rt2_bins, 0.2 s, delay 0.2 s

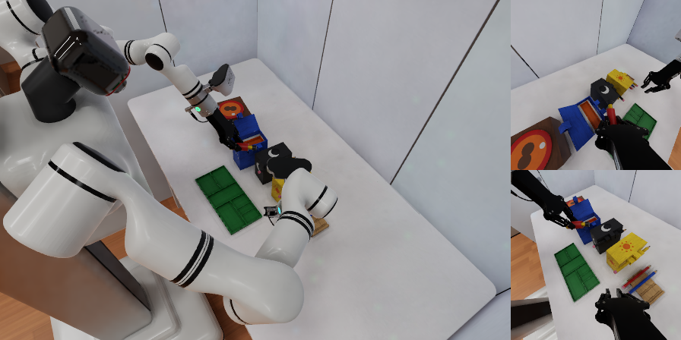R 341 -160 74, 9 40 -91, 85 -51 -14, 21. L 354 76 132, 37 -38 -84, -63 -77 7, 22. Camera 66 -501 847, 31 52 -80, 85 -52 0

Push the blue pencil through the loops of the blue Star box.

0 133 123 124 125 134 100 175 135 132 129 132 128 152 255
